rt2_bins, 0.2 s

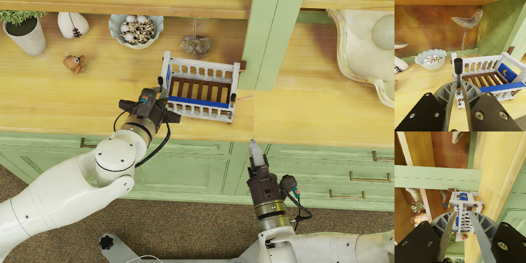R 463 -165 90, 98 18 -1, 0 -4 -100, 22. L 589 65 144, 87 -23 -45, -27 -96 -3, 5. Camera 85 -26 1048, 40 0 -92, 0 -100 0

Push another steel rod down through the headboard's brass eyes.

0 128 128 128 128 128 128 182 132 127 133 126 125 128 255
